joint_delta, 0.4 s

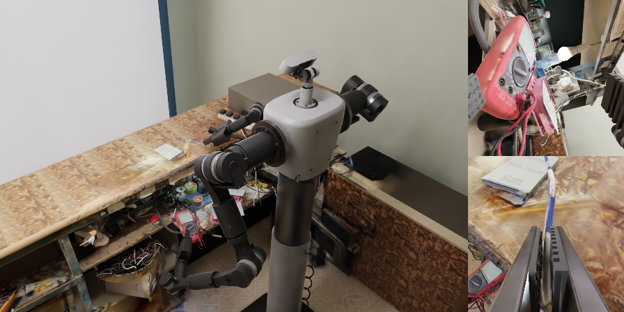R joints -71 106 54 -107 -1 77 0, 503 92 394, 64 51 -58, 62 -78 0, 6. L joints -60 -93 65 -86 -113 72 51, 299 378 88, 77 -64 1, -20 -23 95, 80. Camera -866 1068 1458, 63 -53 -56, -64 -77 0

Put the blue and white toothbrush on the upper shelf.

R549529468583397532637494 L502501503500501499500500
